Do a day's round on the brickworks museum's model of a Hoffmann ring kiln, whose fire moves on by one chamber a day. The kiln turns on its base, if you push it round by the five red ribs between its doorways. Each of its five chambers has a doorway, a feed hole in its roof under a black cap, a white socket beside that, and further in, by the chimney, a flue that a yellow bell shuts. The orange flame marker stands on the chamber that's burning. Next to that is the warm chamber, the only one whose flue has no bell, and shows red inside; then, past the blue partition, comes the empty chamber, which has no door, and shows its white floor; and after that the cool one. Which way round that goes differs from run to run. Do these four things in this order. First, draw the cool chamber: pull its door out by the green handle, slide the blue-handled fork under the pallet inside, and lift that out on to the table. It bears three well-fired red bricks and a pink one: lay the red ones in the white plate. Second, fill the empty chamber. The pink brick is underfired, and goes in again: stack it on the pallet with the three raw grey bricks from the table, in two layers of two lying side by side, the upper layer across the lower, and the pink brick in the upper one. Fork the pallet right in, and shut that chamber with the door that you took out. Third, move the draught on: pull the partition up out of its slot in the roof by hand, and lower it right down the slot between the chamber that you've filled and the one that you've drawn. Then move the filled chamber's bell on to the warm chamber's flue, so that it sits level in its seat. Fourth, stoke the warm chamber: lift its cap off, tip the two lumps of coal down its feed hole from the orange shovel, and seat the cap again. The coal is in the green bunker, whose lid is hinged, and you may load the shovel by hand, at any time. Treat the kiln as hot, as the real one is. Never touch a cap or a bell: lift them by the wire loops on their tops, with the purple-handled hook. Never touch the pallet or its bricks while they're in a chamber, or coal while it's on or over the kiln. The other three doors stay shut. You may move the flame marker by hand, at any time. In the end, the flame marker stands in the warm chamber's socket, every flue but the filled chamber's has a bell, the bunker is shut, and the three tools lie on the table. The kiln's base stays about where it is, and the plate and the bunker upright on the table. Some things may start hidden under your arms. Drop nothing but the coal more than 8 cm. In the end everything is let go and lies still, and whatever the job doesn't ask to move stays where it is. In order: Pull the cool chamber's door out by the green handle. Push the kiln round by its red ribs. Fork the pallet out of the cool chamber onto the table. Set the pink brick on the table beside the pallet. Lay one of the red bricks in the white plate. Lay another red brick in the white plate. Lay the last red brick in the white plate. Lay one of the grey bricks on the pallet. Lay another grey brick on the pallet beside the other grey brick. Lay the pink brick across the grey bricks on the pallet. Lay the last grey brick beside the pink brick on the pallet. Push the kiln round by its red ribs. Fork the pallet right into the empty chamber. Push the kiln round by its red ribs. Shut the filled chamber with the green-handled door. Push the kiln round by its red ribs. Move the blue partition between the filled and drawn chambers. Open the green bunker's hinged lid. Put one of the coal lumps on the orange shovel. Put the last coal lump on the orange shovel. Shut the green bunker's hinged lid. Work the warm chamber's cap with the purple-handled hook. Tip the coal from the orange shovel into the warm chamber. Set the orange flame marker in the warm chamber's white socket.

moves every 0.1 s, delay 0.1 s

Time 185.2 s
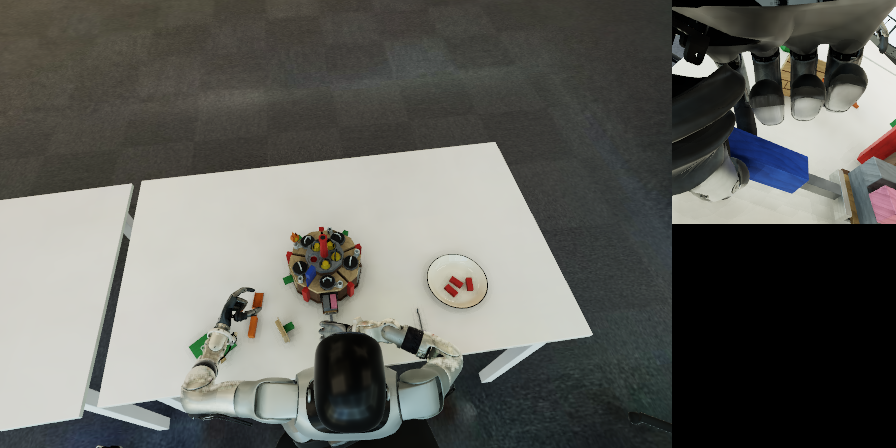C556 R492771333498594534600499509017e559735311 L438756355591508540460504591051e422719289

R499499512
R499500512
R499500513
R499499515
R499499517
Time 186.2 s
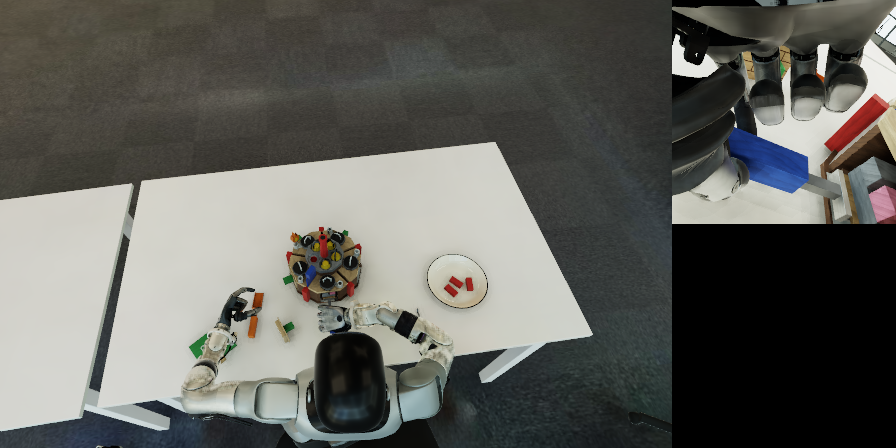C556 R490771344498594534600499509017e554732317 L438756355591508540460504591051e422719289

R499498509
R500498509
R500498509501500501490
R500498507
R500498505
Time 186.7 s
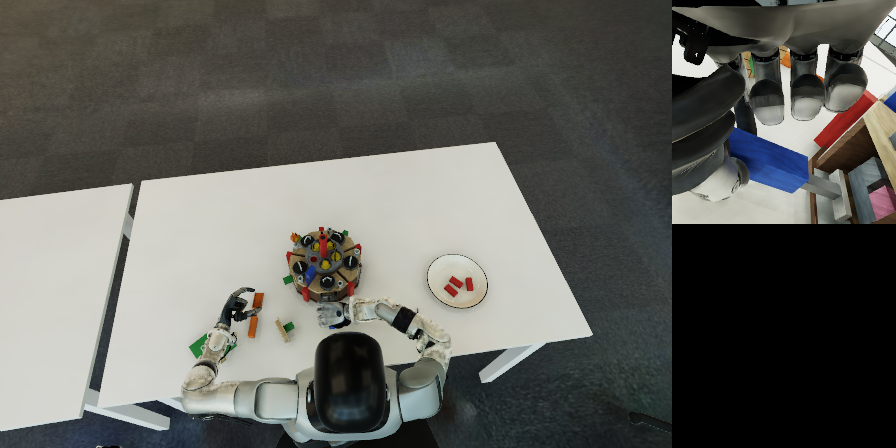C556 R490771347497594534600500509017e553731319 L438756355591508540460504591051e422719289

R500498503
R500498502
R500498502
R500498502
R500498502
R500498501
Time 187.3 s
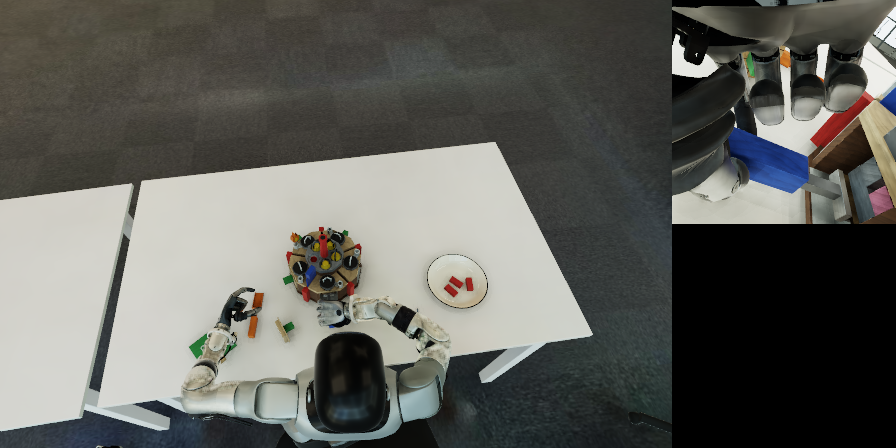C556 R490771348497594534600499509017e553731319 L438756355591508540460504591051e422719289

hold
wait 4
R500502500499500500490
R500504500
R500507500498500500490
R500508500497500499490
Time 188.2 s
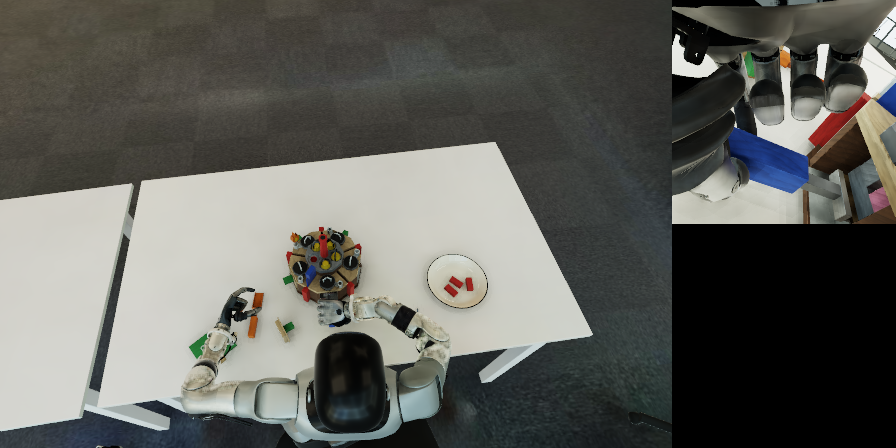C556 R490771348497594533600501509017e552731319 L438756355591508540460504591051e422719289

R501507500
R502505499
R501504498
R501503498
R501503493
R502503489
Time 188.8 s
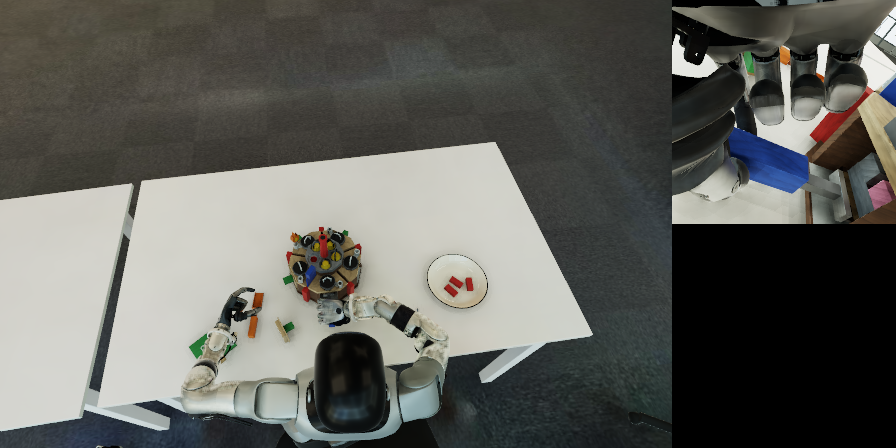C556 R490772348498595532600500509017e552731319 L438756355591508540460504591051e422719289

R502503484
R501502481
R501501480
R501501479
R501501479
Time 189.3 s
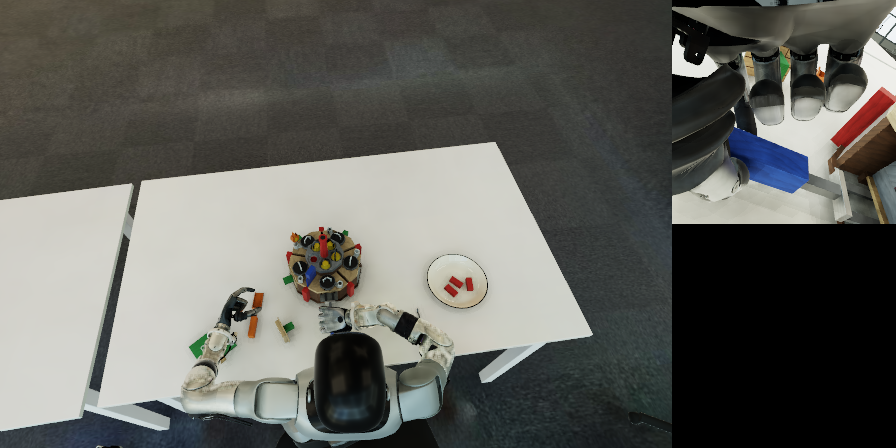C556 R491772341498595532600499509017e555733315 L438756355591508540460504591051e422719289

R501501479
R501500478
R501499478
R501499483
R501498485
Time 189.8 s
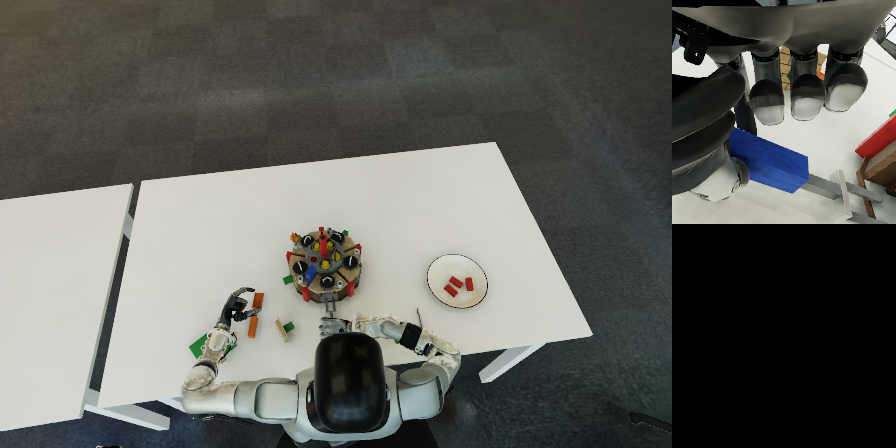C556 R492772334498595532600500509017e558735311 L438756355591508540460504591051e422719289

R501498487
R500498487
R500498487
R500499488
R501499488
